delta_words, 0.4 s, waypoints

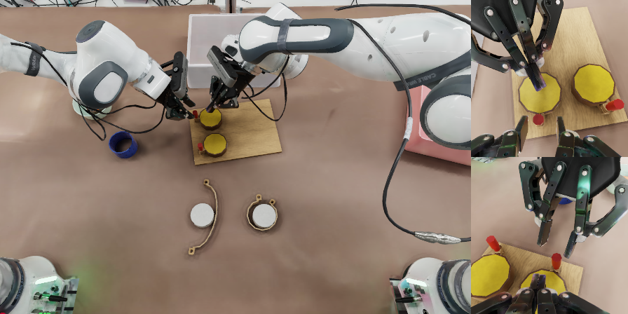R -78 786 477, -60 71 -36, -50 1 86, 0. L -141 780 465, 49 87 0, -1 0 -100, 33. Camera 867, 0 93 37, 100 0 0

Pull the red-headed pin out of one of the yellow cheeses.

R left 13 down 26 tipleft 1 open 1 L right 10 down 14 away 8 ccw 1 open 1
